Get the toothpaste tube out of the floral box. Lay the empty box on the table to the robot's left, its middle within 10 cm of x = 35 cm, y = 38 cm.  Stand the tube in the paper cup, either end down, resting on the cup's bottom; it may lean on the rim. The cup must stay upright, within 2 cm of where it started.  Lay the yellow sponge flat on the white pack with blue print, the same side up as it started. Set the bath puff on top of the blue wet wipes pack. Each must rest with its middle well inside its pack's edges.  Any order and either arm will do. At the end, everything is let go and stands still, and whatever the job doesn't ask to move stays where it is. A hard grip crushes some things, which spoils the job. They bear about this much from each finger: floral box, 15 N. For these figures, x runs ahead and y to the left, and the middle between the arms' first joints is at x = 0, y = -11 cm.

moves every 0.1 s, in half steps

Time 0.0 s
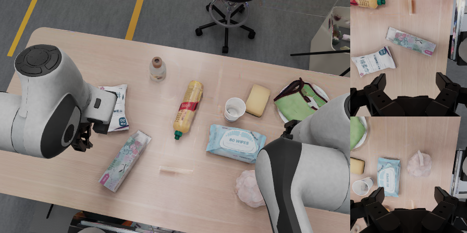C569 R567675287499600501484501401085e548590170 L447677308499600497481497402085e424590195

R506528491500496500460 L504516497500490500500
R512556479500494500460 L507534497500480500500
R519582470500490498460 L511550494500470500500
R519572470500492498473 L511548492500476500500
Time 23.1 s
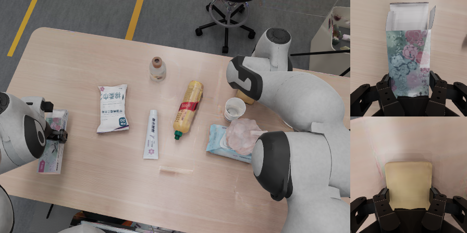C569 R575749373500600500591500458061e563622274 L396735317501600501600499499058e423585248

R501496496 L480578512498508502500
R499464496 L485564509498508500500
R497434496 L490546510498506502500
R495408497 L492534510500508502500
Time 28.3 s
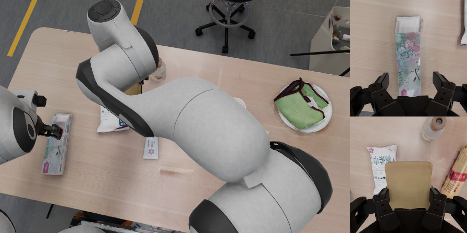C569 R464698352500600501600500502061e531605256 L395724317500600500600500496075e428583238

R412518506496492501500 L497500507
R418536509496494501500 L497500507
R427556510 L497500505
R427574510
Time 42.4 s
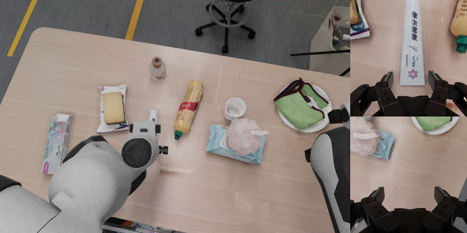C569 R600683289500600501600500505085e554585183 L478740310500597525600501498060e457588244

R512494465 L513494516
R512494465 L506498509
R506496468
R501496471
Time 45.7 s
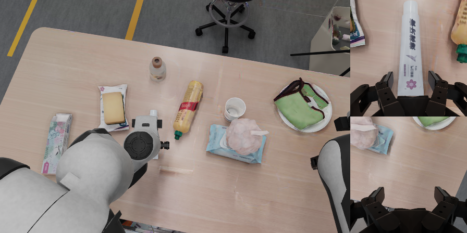C569 R602682284500600500600500507085e552586179 L479743315500597525600501497060e459590250

L501516540
L505512536504504499500
L504508534504504497500
L505504528506504497500
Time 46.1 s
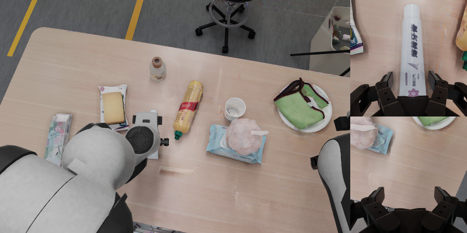C569 R602682284500600500600500506085e553586180 L479746318500597524600502496060e460592255

L506506523506502497500
L506508519
L507510517
L507506515
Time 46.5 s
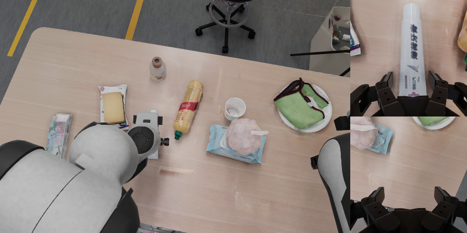C569 R602682284500600500600500506085e553586180 L479748319500597524600502495060e462594257

L505502517
L505496517
L505492517
L505490517
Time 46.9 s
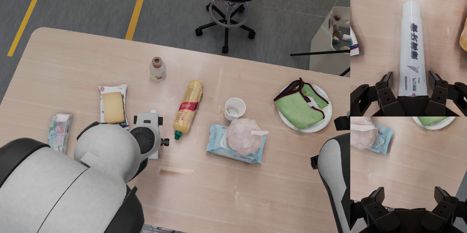C569 R602682284500600500600500506085e553586180 L479749319499597524600502495060e463595258

L505490515
L505492513
L501494508
L501498504
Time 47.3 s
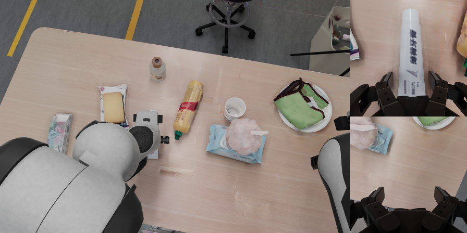C569 R602682284500600500600500506085e553586180 L479748321501597526600500495060e463595258

hold
hold
hold
L500500498500502500477
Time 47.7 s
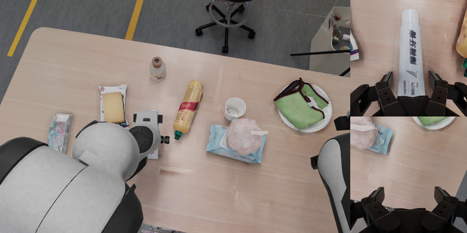C569 R602682284500600500600500506085e553586180 L480748321501596526600500495060e463595258

L500500500500502500477
L500500500500500500478
L498500500500500500492
hold
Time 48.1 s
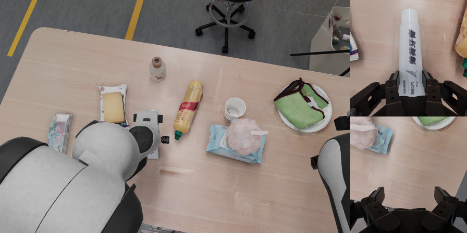C569 R602682284500600500600500506085e553586180 L480748321501596526600500495038e463595258

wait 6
L500454500
L502408500
L518374501485494497500
L543352492471488487500e306424418
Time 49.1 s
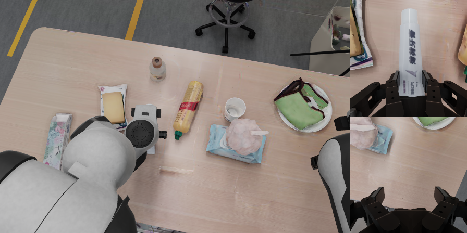C569 R602682284500600500600500506085e553586180 L477740325496596526600505497037e458591252

L570350483457484476500
L578352483451482468500
L584372491449480469500e383480481
L591394495450480471500e456494494
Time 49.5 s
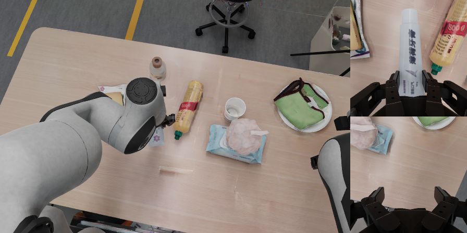C569 R602682284500600500600500506085e553586180 L486721326505600505600495507037e439584246

L603420497449480475500
L612438501449482477500
L586462504465488486500
L580478516470488493500
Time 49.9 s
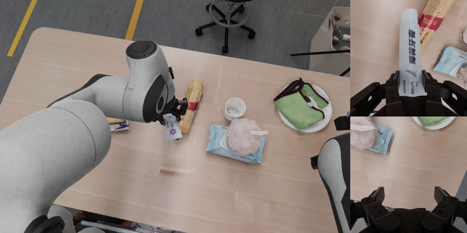C569 R602682284500600500600500506085e553586180 L498711326518597484597485517037e442585246

L585484517468488494500
L576486514470490493500e630542510
L583482521468490492500e630552521
L590480524465488488500
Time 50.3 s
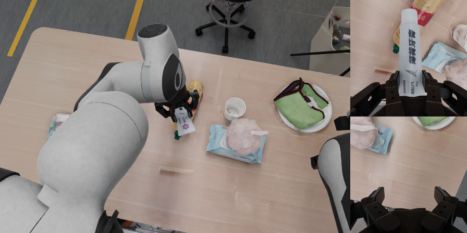C569 R602682284500600500600500506085e553586180 L508708328523592469595486527037e460590249

L581480521470490489500
L588478524469488487500
L596472523465486484500
L587472518469488485500
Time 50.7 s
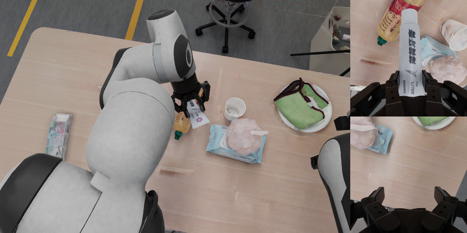C569 R602682284500600500600500506085e553586180 L518706331530585457593485535037e471597255

L592468522467486486500
L600462522463484487500
L593464517467486488500
L597462520465486486500e541564555
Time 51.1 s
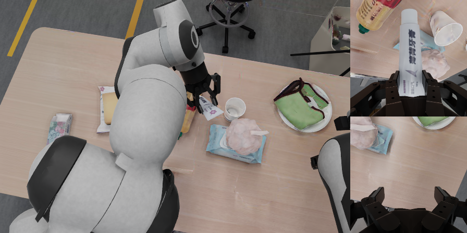C569 R602682284500600500600500506085e553586180 L528703334538576447589487544037e476605263

L604458521463484485500
L591460518467486488500
L595460521465486486500
L595458519463486487500
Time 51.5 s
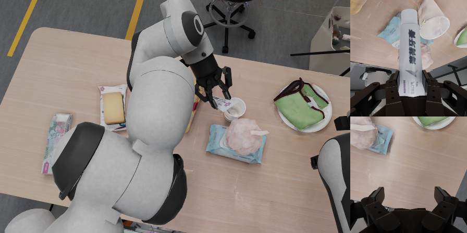C569 R602682284500600500600500506085e553586180 L539700337546564439584490553037e479613271

L582458515469490485500
L576460514469490487500
L571460511471492487500
L569458508473492487500
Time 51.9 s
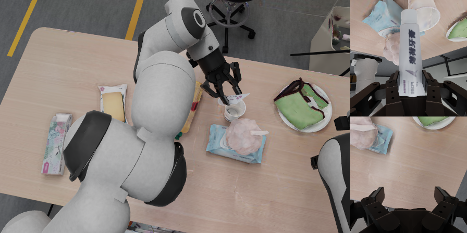C569 R602682284500600500600500506085e553586180 L547699340553553434580494560037e479620278

L562458507475492488500
L549462503482496491500
L545464500482496491500
L542466498482496489500
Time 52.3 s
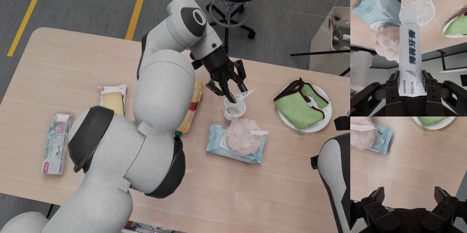C569 R602682284500600500600500506085e553586180 L551698342557546432578497563037e479624281

L544468498480494490500
L543470500480494490500
L543472500480494490500
L540470499482496489500
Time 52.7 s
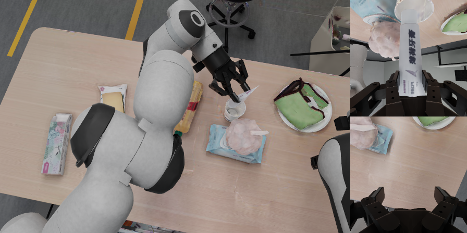C569 R602682284500600500600500506085e553586180 L554699342561539431575500566037e479627284

L536468497486498490500
L530464496490500492500e511516502
L528462495493502493500e510510498
L525462493495502495500
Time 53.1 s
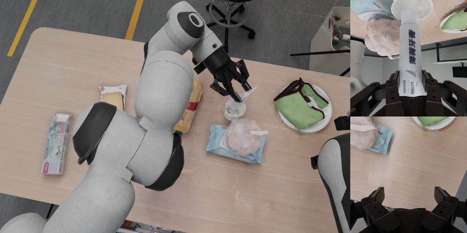C569 R602682284500600500600500506085e553586180 L555699343563535430574500567037e479630285

L523464494495502497500
L523464492495502497500
L519472492
L515484493
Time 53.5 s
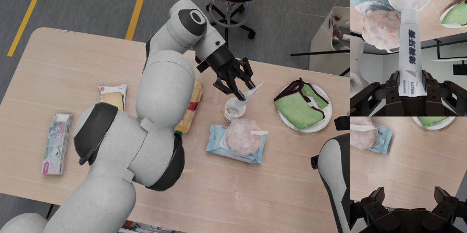C569 R602682284500600500600500506085e553586180 L557696342563533429575501567037e479630285

L507494497
L502502500
L498504500
L496502503
